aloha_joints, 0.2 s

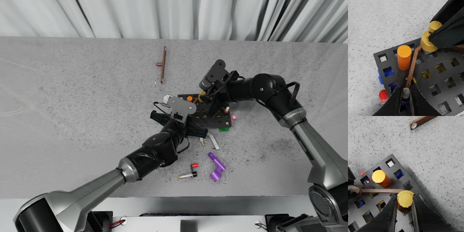R joints 19 101 -87 31 54 -51, 384 -43 111, 31 55 -78, 85 -53 -4, 14. L joints -52 89 -63 42 31 -63, 330 21 89, 72 -28 -63, -34 -94 2, 8. Camera 61 52 740, 37 0 -93, 2 -100 0
[-0.906, 1.560, -1.094, 0.739, 0.543, -1.092, 0.08, 0.330, 1.758, -1.511, 0.537, 0.934, -0.881, 0.14]

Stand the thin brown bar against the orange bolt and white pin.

[-0.906, 1.560, -1.094, 0.739, 0.544, -1.092, 0.00, 0.336, 1.700, -1.479, 0.515, 0.917, -0.890, 0.00]
